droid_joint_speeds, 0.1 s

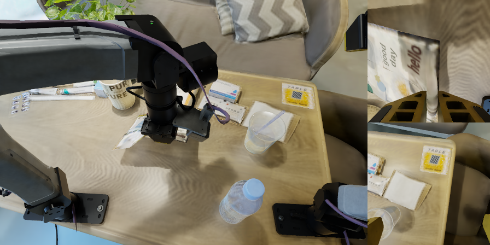R joints -13 77 97 -85 -6 -10, 268 -352 300, 45 1 -89, -1 -100 -2, 94. L joints -59 95 81 -77 0 38, 150 62 137, -1 2 -100, -99 12 1, 8. Camera -82 0 551, 54 4 -84, 5 -100 -2

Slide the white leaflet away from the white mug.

[0.00, 0.00, 0.00, 0.00, 0.00, 0.00, 0.00, -0.44, -0.33, -0.44, 0.10, 0.01, -0.39, 1.00]
